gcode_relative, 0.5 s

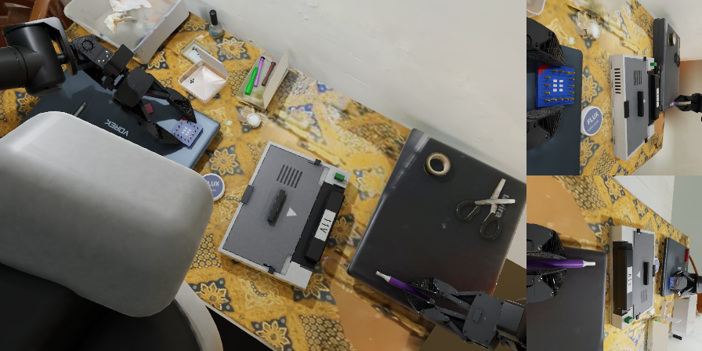R 342 -329 67, -8 83 -55, 99 15 8, 12. L 347 230 42, 8 -87 -49, -99 -10 1, 51. Camera 110 -155 977, 26 19 -95, 60 -80 0

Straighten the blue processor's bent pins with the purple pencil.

T1 G91 G1 X0.7 Y-0.3 Z-4.8 A0.1 B0.0 C0.1 S24.5
T2 G91 G1 X1.4 Y-2.4 Z-4.6 A-0.4 B0.0 C-0.2 S65.6
